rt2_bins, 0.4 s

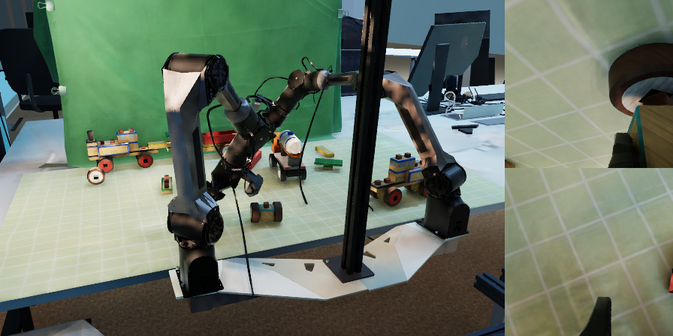R 470 -1 118, 25 51 -82, 93 -36 6, 72. L 210 225 57, 26 44 -86, -86 51 0, 43. Camera -689 424 499, 88 -31 -36, -33 -94 0

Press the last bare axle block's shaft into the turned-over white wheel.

0 128 128 128 128 128 128 72 128 128 128 128 128 128 176
